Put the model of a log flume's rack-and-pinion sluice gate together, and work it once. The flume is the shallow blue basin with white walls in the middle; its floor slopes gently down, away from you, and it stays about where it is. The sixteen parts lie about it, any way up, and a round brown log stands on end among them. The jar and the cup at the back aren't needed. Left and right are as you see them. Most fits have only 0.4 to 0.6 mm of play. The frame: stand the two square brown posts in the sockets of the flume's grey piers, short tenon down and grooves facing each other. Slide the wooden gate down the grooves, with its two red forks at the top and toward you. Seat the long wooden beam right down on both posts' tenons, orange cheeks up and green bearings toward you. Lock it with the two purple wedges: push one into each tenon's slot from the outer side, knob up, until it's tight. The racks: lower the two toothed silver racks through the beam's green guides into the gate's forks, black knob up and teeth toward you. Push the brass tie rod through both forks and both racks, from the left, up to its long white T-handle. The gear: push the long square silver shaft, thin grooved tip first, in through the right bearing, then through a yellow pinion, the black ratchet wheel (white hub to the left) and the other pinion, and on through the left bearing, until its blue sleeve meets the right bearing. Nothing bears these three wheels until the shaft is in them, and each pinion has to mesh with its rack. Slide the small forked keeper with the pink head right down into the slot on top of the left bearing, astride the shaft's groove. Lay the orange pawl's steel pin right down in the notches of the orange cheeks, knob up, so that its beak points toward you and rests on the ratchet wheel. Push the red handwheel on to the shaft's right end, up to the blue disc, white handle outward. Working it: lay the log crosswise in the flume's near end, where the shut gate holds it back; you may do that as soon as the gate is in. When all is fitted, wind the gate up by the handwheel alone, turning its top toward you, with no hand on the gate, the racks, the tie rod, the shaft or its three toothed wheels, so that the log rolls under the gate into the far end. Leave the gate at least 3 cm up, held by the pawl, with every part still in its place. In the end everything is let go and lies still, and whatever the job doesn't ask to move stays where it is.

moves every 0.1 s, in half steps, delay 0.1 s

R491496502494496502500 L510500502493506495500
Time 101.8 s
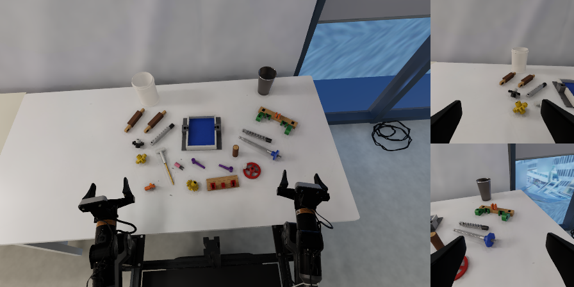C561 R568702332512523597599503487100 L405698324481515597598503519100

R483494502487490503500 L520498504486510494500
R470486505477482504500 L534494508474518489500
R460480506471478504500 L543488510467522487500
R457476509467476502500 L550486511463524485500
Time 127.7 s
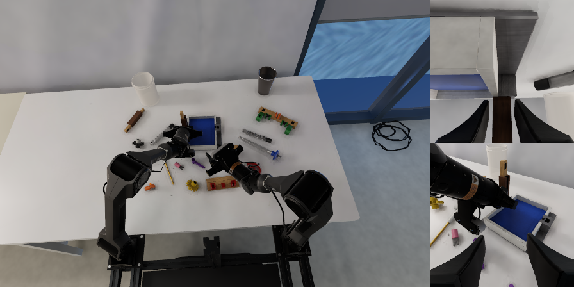C561 R491716363443539572577496563051 L460734400500564577400499501031

L498428459507498499500
L488426462505492490500
L474428467502486482500
L461442484500478470500
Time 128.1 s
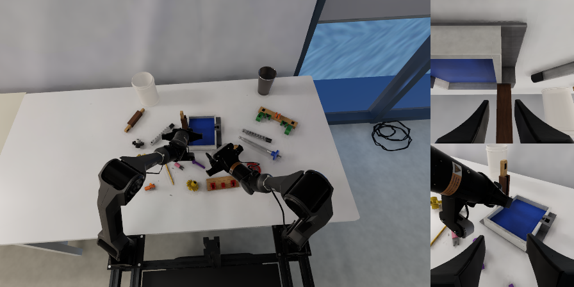C561 R491716363443539572577496563051 L460726392501564577400503500031

L455456495498474462500
L452468503497474457500
L453474504497472454500
L454474506499472453500
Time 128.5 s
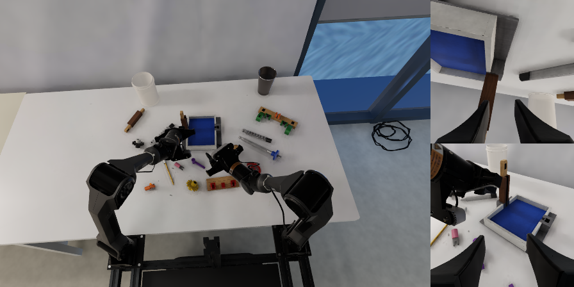C561 R491716363443539572577496563051 L454724392503566575403519488031

L456476504499472453500
L457474506497472454500
L459474505497472454500
L457474503497472454500
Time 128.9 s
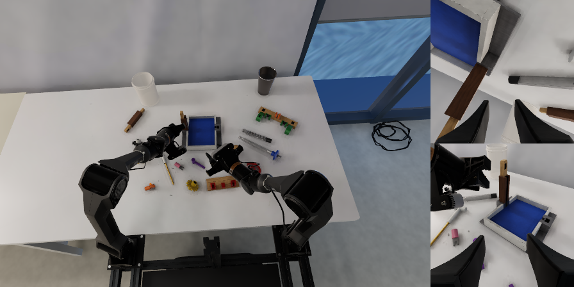C561 R491716363443539572577496563051 L447725393507568573413540472031

L456476502496470453500
L457476500496470456500
L459476502496470456500
L462476502496470456500
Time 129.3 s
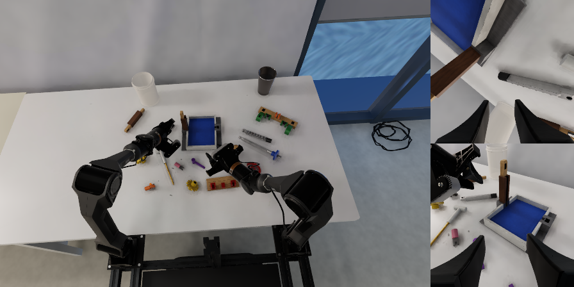C561 R491716363443539572577496563051 L439725393511570571431557455031

L462478502494470454500
L462478502494470454500
L463480503494470454500
L464480505494472457500
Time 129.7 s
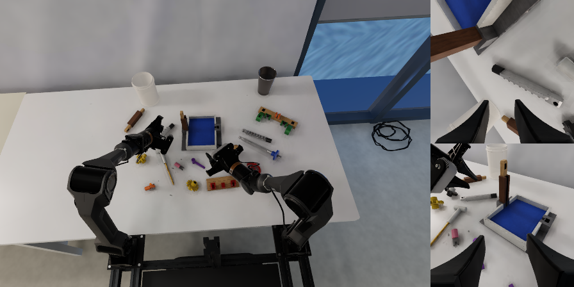C561 R491716363443539572577496563051 L434726393515570570452567443031

L464482505494472457500
L463484506494470457505
L463486509493470458505
L464490511491470457500
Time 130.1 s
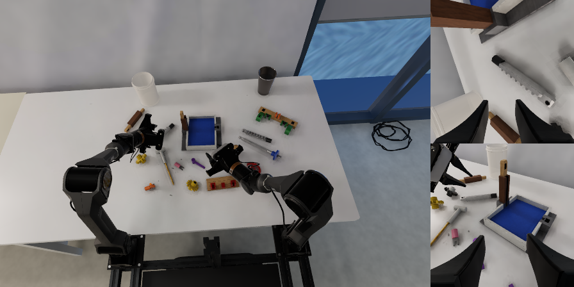C561 R491716363443539572577496563051 L427726393520570568481571432036

L464488513493470456500
L462486515494472457500
L462486518494470457500
L461484519496470456500
